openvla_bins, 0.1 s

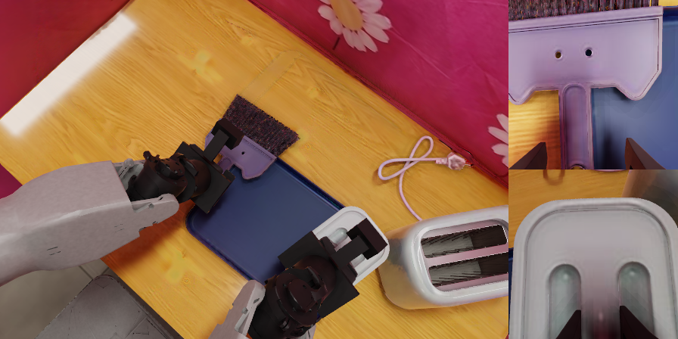R 126 131 665, 48 -13 87, 59 78 -21, 23. L -68 5 775, 30 -9 95, 75 64 -17, 46. Camera 819, 0 -27 -96

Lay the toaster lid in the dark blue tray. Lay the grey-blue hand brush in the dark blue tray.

128 128 128 128 128 128 0 128 127 136 127 127 128 132
